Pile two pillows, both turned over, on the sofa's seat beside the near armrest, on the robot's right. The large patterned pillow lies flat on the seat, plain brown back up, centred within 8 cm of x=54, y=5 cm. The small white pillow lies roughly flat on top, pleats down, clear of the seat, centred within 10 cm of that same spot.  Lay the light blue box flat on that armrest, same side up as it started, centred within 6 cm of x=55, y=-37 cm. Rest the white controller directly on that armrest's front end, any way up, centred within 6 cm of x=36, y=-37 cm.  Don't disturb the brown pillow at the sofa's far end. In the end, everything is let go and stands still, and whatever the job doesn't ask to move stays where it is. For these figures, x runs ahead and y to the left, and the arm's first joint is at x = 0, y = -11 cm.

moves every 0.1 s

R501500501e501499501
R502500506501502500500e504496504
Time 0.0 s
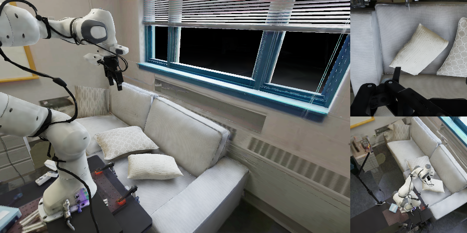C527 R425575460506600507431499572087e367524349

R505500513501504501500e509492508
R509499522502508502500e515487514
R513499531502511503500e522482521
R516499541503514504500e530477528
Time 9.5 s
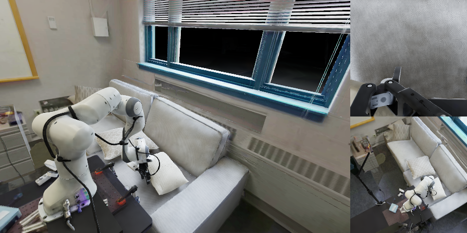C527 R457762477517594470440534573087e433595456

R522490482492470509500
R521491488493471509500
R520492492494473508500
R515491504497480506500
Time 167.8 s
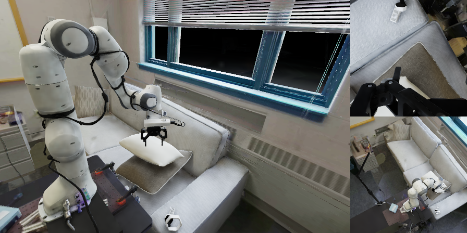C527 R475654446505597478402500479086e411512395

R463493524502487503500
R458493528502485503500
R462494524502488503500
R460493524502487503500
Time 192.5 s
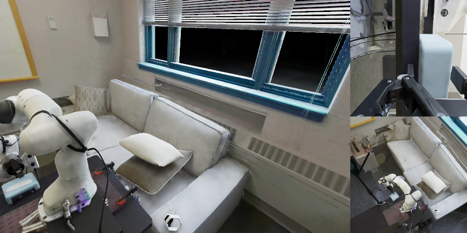C527 R314684402580503441502400497049e328594425

R501500499499500500460
R501500499499500500460
R501501499499500500460
R501501499499500500460
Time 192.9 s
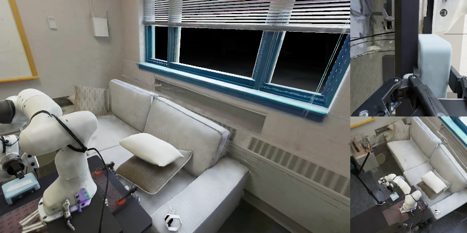C527 R314684402580503441502400497039e328594425

R501501499499500500460
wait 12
R500491500
R500481500
R500471500
R499462500
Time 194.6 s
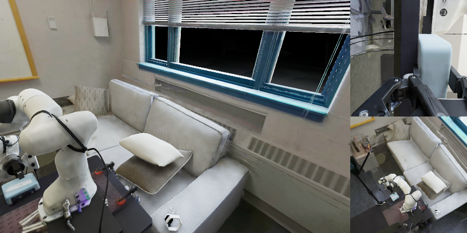C527 R315683401580502440502400499039e329593425

R499462501
R499465502
R500470502
R501475501
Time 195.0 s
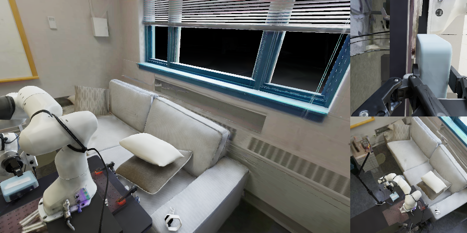C527 R314680401580503441503400499039e329589425

R501478501
R501481501
R500484501
R500489501
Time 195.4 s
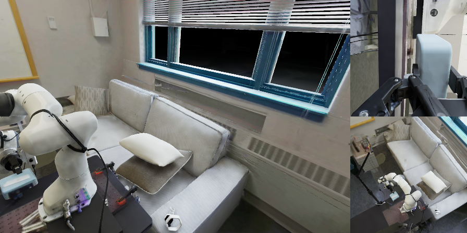C527 R314675401580503440503400499039e329585426

R500494501
hold
hold
hold
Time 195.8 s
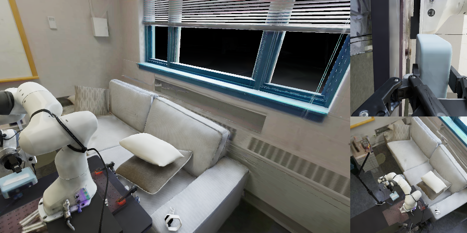C527 R315674401580503441503400498039e330584426

R499502500
R499502501
R499503501
R499503501
R498503500
R498503500
R497502500
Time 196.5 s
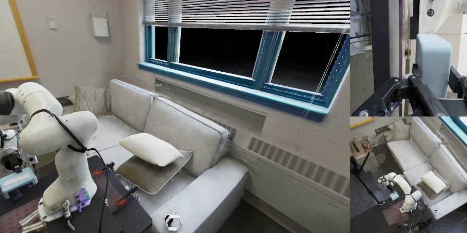C527 R315674401580502440502400498039e330584426

R497501501
R498501501
hold
hold
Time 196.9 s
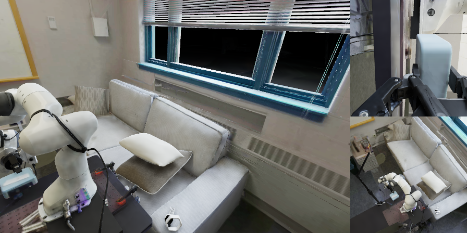C527 R314674402580502440502400498039e330584426

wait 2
R498478504505503505490
R497457510510506511490
R496438515514510515490
R499425520517513518490
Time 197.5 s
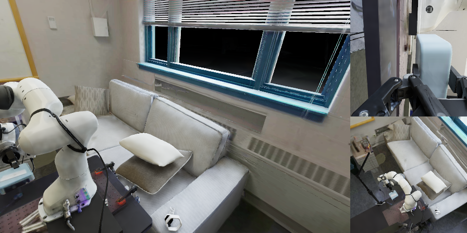C527 R310666404577512437509401492039e332574426

R507432526516517516490
R514446529514520514490
R520469534510523509490
R522488537507526506490
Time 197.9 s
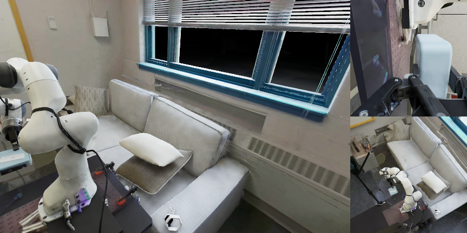C527 R310648415562528427518404478039e344552428

R518501526504520504490
R517506527503520504490
R515505529503520504490
R511503523503516504490
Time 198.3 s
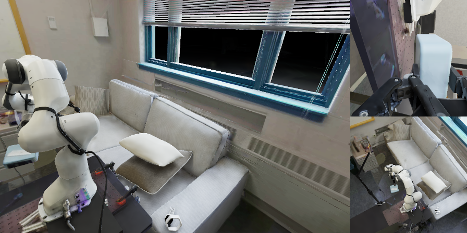C527 R314649425546529416514404474039e351549433

R514500529504518504490
R516499533504520504490
R514499528504518504490
R518499531504519503490
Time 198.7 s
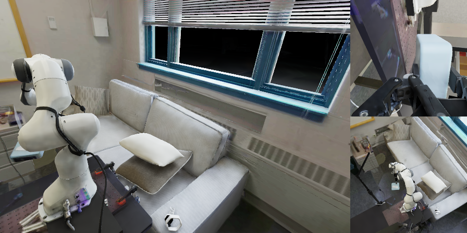C527 R317648435530530410510405471039e356549437

R520499533505520503490e525483504
R518500527505518503490
R520499529505519503490
R522499531505520503490
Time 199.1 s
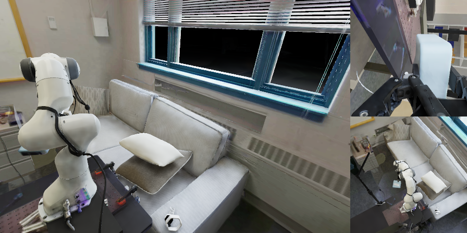C527 R321648445513532406505405469039e362548440

R521499527505517503490
R525499530505519503490
R527499531505520503490
R524500527505518502490
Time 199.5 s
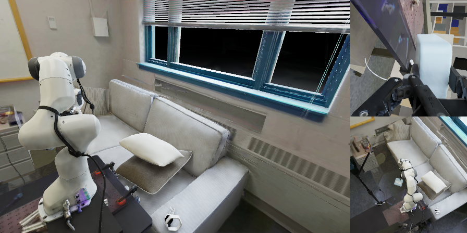C527 R327648455496533406499406467039e368547443

R528500529505519502490
R530499530505520502490
R527499527505519501490
R531499527505520501490
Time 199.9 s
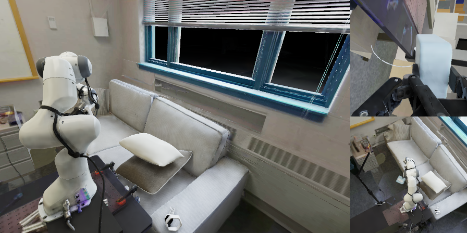C527 R335647465480534408494406467039e375546445

R533499528505520501490
R531499525505519500490
R534499526505519500490
R536499526505520499490
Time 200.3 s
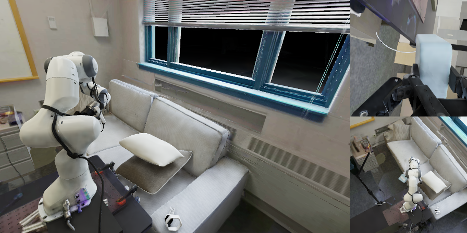C527 R343647474464535413489406467039e381546447

R534499524505520499490
R537499524504520499490
R538498523504520499490
R537498521504520498490
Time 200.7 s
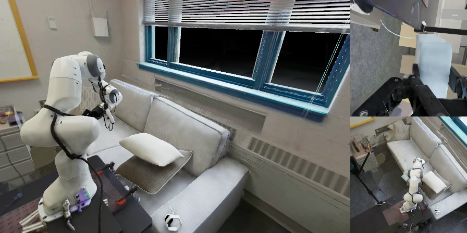C527 R353647483449536422483407468039e388545448

R528499514503515498490
R524499511503513498490
R520499508503512498490
R518499507503511497490
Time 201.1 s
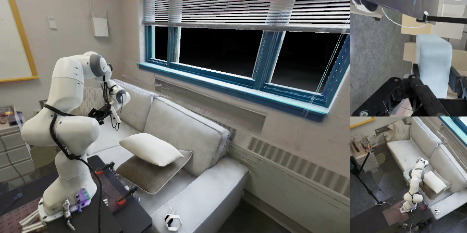C527 R360646487441536428480407470039e392545449

R518500507503511497490
R517499506503510497490
R515499505502509497490
R514499504502509497490
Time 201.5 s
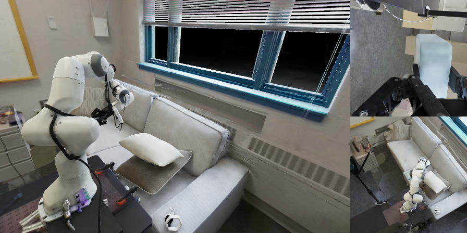C527 R364646489437536431478407470039e394545449

R514500503502508497490
R514500503502508497490
R513500503502508497490
R510500502502507497490
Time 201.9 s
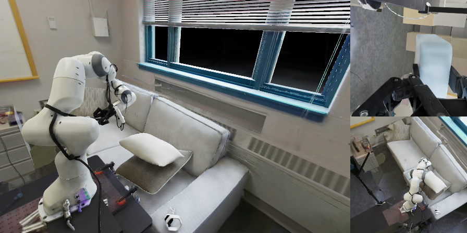C527 R366646491435537434477407471039e395545449

R508500500502506497490
R506500499502505497490
R505500498502505497490
R505500498502505497490
R506500498502505497490
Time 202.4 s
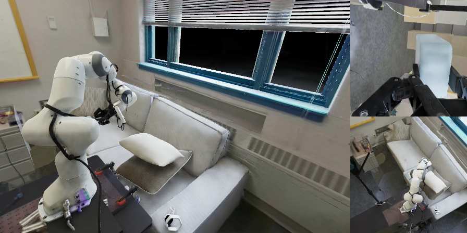C527 R367646491434538435476407471039e396544448

R505499498502504498490
R504499497501503499490
R502499497
R500501498
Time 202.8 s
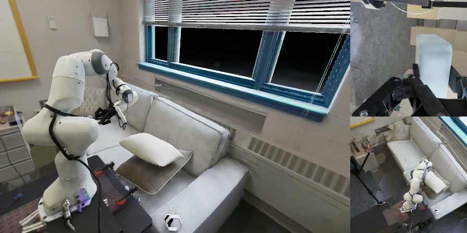C527 R368645491432539438473408471039e397542446

R498502499
R498503501
R498502501
R500501502
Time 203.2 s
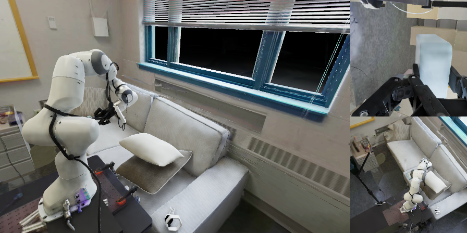C527 R367646490432539438474408471039e397541446

R501501502
R502501502
R502501502
R504502503e502503502
R511503506500503500490e506503502
R522506511501507499490e514504503
R536508517501512499490e524505502
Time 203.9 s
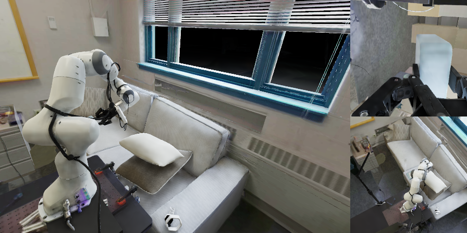C527 R371646492430540441472409471039e400541446

R550511522501518499490e534506502
R563512525500523500490e543507500
R576514526500528500490e550508497
R587516524501532501490e556509493
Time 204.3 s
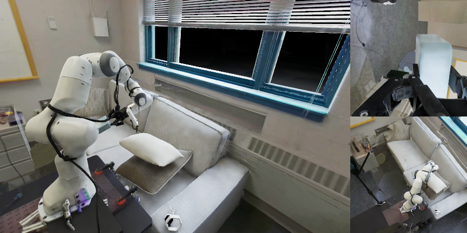C527 R391650499419542459464409478039e412542445

R598518521501535500490e561509488
R607519515500537500490e564510482
R615519506500539500490e566510475
R622519497500541500490e566510468
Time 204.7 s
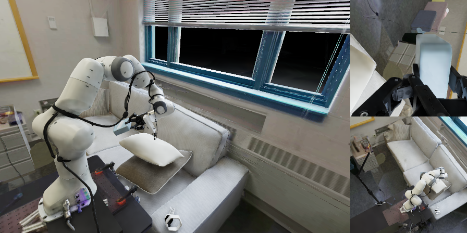C527 R426655502411544494456410493039e431544439

R627519486500543500490e564510461
R630519474500544500490e562510454
R630518462499544501490e558509447
R626518449499544501490e553509442
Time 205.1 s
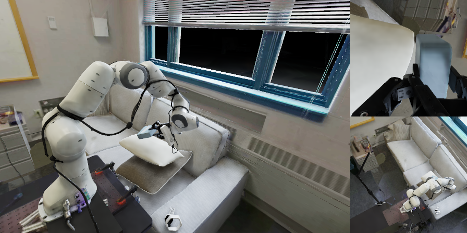C527 R468660493418546535456411514039e450546424

R621517438499543501490e546509438
R614517429499542501490e539509437
R605516422499540502490e532508436
R594516418499539502490e526508437
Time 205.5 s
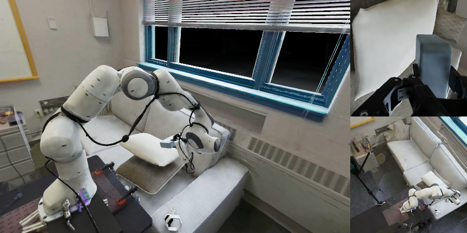C527 R506664469442547566467412533039e463548404

R582515416499536502490e520508439
R570514418500533502490e514507444
R558513423500530502490e509506450
R547512432500526502490e505506457
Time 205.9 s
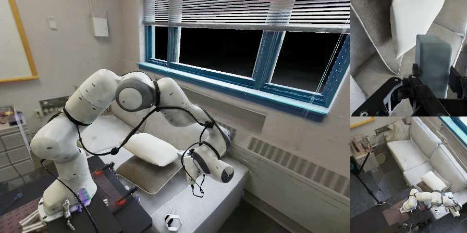C527 R529667440468547583482412543039e468549386

R535511444500521501490e503505465
R524509459500516501490e501504474
R514508477500510501490e501503485
R506507493499505501490e501502494
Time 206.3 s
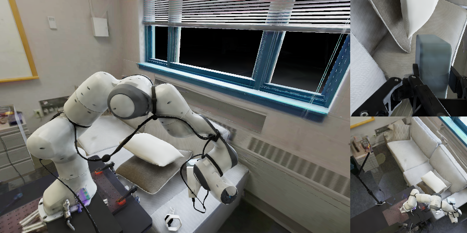C527 R538669425482546587491411545039e468550376

R501506503
R499506507
R498505506
R498506504
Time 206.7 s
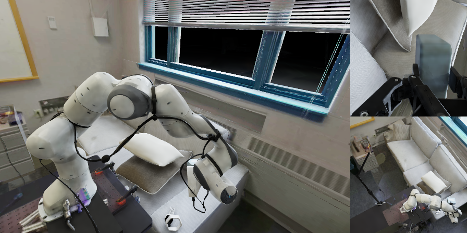C527 R538669426483547587491412546039e468550376

R498506502
R498506501
R498504502
R498503502
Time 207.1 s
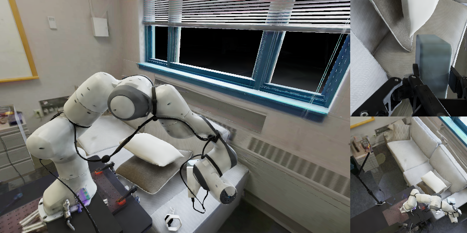C527 R538670426483547587492412546039e468551376

R499501502
hold
hold
hold
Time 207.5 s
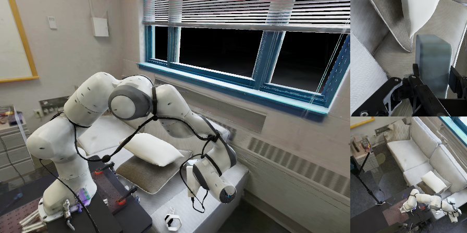C527 R538670427483547586492412546039e469551376

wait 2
R500515498
R500530498
R499543499
R500552500
R503555501
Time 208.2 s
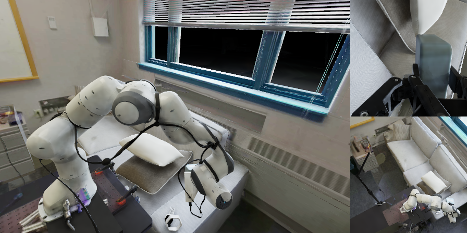C527 R536681426483548586493412547039e471556376

R505554501
R507553502
R508553502
R508552503
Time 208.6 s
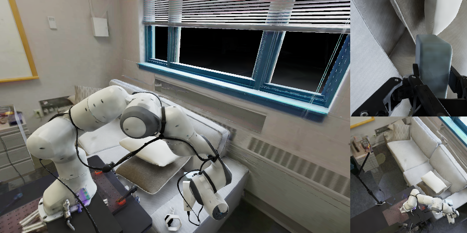C527 R535696426483548586493412548039e476567376

R508552503
R507553503
R507553503
R507553504502499498490
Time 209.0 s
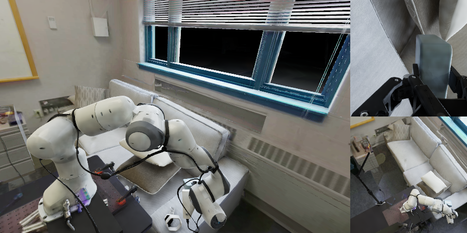C527 R535710425483549586493413548039e478580376

R507552504502499498490
R507548504503499498490
R507543504503499498490
R507536504
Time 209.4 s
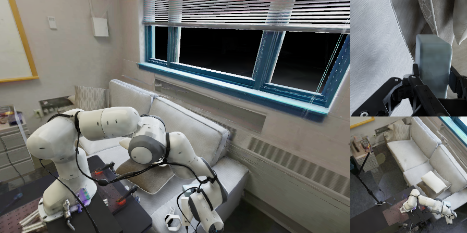C527 R535723426483549586492413548039e479592376

R506529504
R506523504
R505518504
R504515504
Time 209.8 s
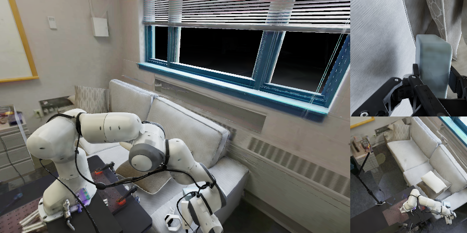C527 R536729426483549586492413548039e479599376

R503514503
R502513503
R501513503
R501512503
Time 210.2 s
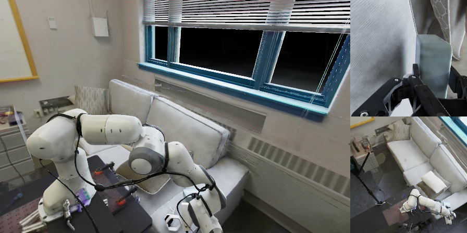C527 R537733426484549586491413548039e479602376

R501509503
R501506503
R500504503
R500502503
